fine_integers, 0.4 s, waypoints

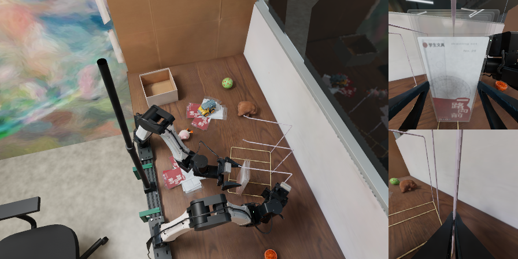R 568 -175 149, 78 61 -16, 62 -79 -1, 3. L 386 -104 197, 93 -37 -2, -37 -93 -1, 83. Camera 101 -458 1240, 13 51 -85, 97 -24 0
56840,-17505,14861,-20002,-6745,-16929,298,38643,-10387,19664,20431,-4048,19997,8267

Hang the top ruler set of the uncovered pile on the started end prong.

56837,-17503,14879,-19997,-6748,-16930,0,38670,-10376,19669,20425,-4043,20000,9100
